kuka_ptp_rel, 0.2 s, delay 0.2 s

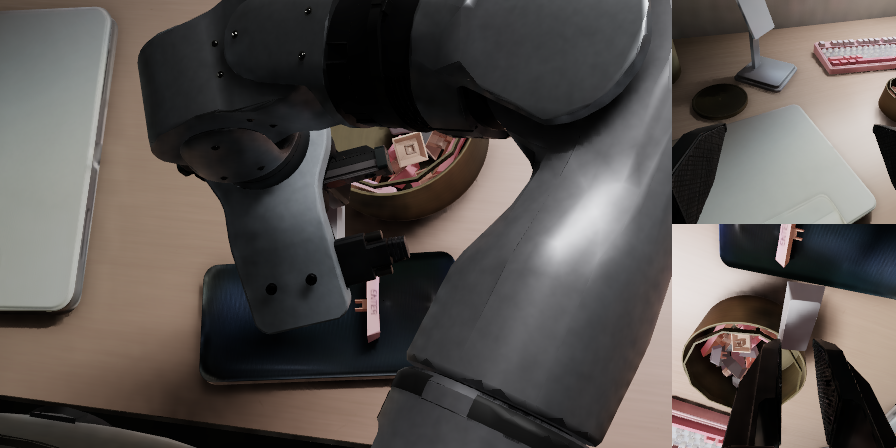R joints -99 -36 95 -9 -15 -23 65, 224 -19 88, 8 -1 -100, -33 94 -3, 16. L joints 15 18 73 -38 -20 46 -82, 169 279 190, 90 -36 -26, -36 -93 3, 82. Camera 20 -212 708, 28 27 -92, 17 -96 -23

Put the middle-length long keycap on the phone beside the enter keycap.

R: PTP_REL {A1 1.33, A2 0.68, A3 0.47, A4 -3.51, A5 -2.05, A6 4.56, A7 0.84}
R: GRIP(8.9)
